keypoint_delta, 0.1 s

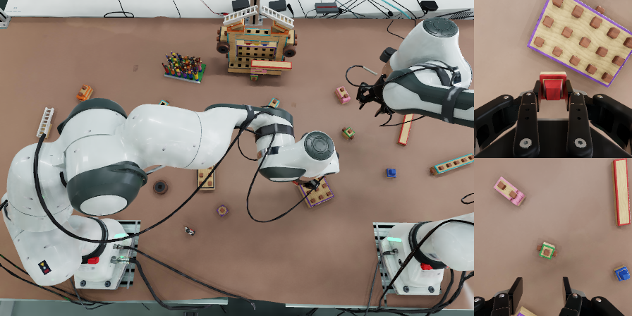R 432 838 456, 1 100 0, 86 -1 -51, 51. L 195 938 247, 5 100 4, 77 -1 -64, 31. Camera 1044, -1 95 33, 100 1 0

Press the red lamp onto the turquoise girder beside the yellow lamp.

R500500500504500498496500503 L456499573484499515530500475
